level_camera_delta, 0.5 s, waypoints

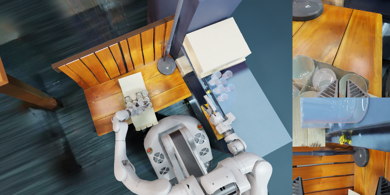R 397 1159 161, -40 37 84, 17 93 -33, 119. L 11 1391 177, 58 72 38, 62 -8 -78, 12. Camera 1468, 0 99 16, 100 0 0

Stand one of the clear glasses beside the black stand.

L502504503501499500493
